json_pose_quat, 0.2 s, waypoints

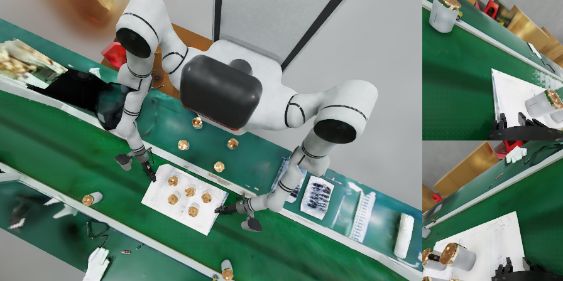R 428 -216 29, 64 43 -63, 3 -84 -55, 26. L 432 181 32, 62 -48 -62, -8 -83 56, 28. Camera 189 24 896, -9 -5 -99, -42 91 0
{"right": {"position": [0.428, -0.216, 0.029], "rotation": [0.273, -0.899, 0.086, -0.332], "gripper": 0.026}, "left": {"position": [0.432, 0.181, 0.032], "rotation": [0.287, 0.898, 0.060, 0.327], "gripper": 0.028}}

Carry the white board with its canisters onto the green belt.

{"right": {"position": [0.430, -0.224, 0.028], "rotation": [0.265, -0.898, 0.095, -0.337]}, "left": {"position": [0.433, 0.187, 0.030], "rotation": [0.280, 0.900, 0.065, 0.329]}}
